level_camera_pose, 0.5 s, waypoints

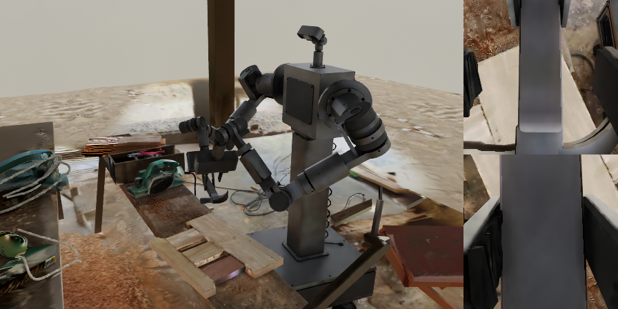R -99 758 1651, 13 86 -48, -97 1 -26, 31. L -81 689 1582, -14 82 55, 97 -1 26, 52. Camera 935, 0 34 94, 100 0 0
R475689663513586452403501474031 L480672646486582555597499526052

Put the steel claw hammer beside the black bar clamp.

R475689663513586452403501474000 L479690650486582555597499525050
